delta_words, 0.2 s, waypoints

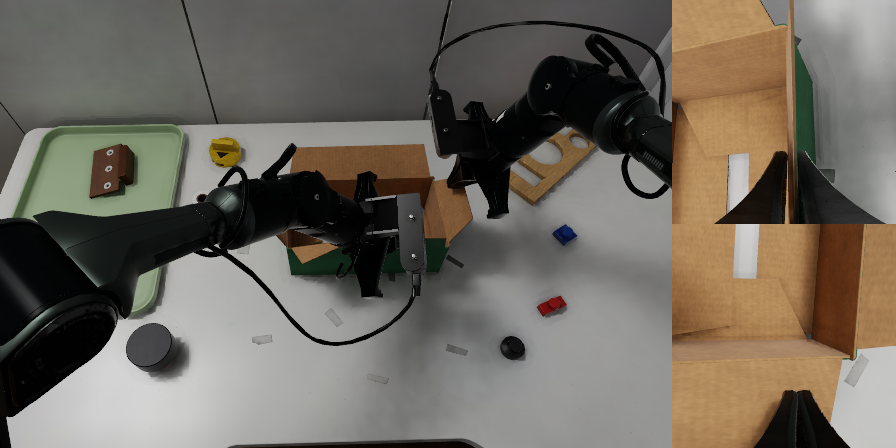R 173 561 422, -30 94 16, -9 -19 98, 0. L 85 591 335, 59 78 22, 1 26 -96, 3. Camera 698, 0 85 53, 100 0 0

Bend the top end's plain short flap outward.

R right 6 down 8 near 2 cw 1 open 1 L down 2 near 2 cw 1 close 3
